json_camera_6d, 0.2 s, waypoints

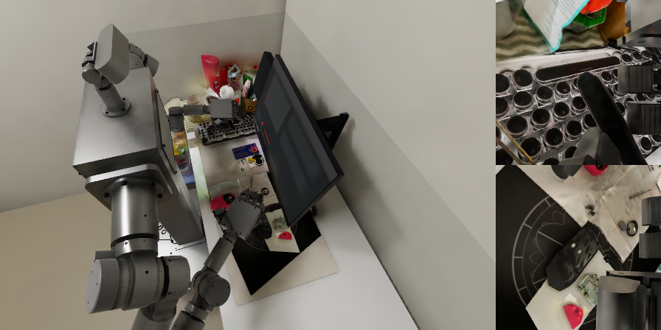R -16 178 892, -1 31 95, -86 49 -17, 61, tips -61 -57 143, -75 -127 142, -51 -144 139, -6 -90 63. L -80 -214 1245, 4 43 90, 87 -45 18, 17, tips -57 93 117, -58 118 115, -30 131 118, -11 105 32. Camera 973, 0 -57 -82
{"right": {"position": [-0.016, 0.178, 0.892], "rotation": [0.516, 0.814, -0.266, -0.856, 0.489, -0.167], "gripper": 0.061, "thumb": [-0.061, -0.057, 0.143], "index": [-0.075, -0.127, 0.142], "middle": [-0.051, -0.144, 0.139], "ring": [-0.006, -0.090, 0.063]}, "left": {"position": [-0.080, -0.214, 1.245], "rotation": [-0.484, -0.781, 0.394, 0.874, -0.452, 0.177], "gripper": 0.017, "thumb": [-0.057, 0.093, 0.117], "index": [-0.058, 0.118, 0.115], "middle": [-0.030, 0.131, 0.118], "ring": [-0.011, 0.105, 0.032]}}

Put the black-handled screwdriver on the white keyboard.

{"right": {"position": [-0.016, 0.178, 0.892], "rotation": [0.517, 0.814, -0.266, -0.856, 0.489, -0.166], "gripper": 0.062, "thumb": [-0.061, -0.057, 0.143], "index": [-0.075, -0.126, 0.141], "middle": [-0.051, -0.144, 0.139], "ring": [-0.006, -0.090, 0.064]}, "left": {"position": [-0.076, -0.220, 1.251], "rotation": [-0.504, -0.772, 0.387, 0.863, -0.469, 0.188], "gripper": 0.016, "thumb": [-0.057, 0.093, 0.118], "index": [-0.058, 0.118, 0.115], "middle": [-0.030, 0.131, 0.118], "ring": [-0.011, 0.105, 0.032]}}
